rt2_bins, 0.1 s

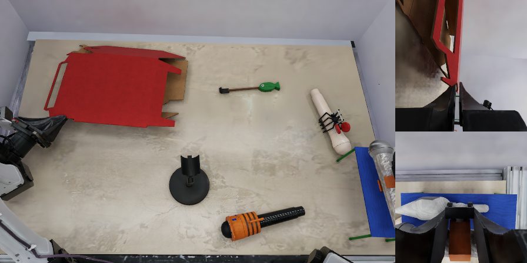R 197 -515 169, -3 -70 -72, -100 0 4, 36. L 399 377 83, 87 -49 -6, 7 1 100, 3. Camera 13 10 862, 41 -3 -91, 0 -100 3

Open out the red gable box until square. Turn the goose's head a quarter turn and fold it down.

0 128 128 127 129 128 128 49 126 125 128 128 128 128 255
